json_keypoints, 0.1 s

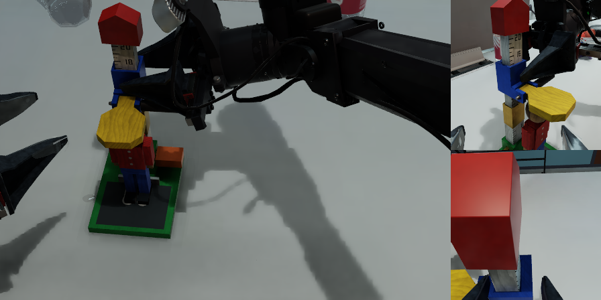R 440 99 165, 1 96 -28, 100 -2 -3, 38. L 363 186 166, 63 -77 -4, -77 -64 1, 68. Camera -31 -29 623, 63 5 -77, 7 -100 0
{"right": {"points": [439.7, -15.8, 198.2, 411.4, 99.9, 166.0, 469.3, 99.0, 164.0]}, "left": {"points": [287.1, 278.6, 170.2, 329.1, 158.0, 166.3, 397.3, 214.0, 165.5]}}

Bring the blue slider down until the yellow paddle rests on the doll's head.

{"right": {"points": [440.5, -14.9, 200.9, 411.6, 101.0, 169.4, 470.6, 100.5, 168.6]}, "left": {"points": [287.0, 278.6, 170.2, 328.6, 157.6, 166.3, 397.6, 214.4, 165.5]}}
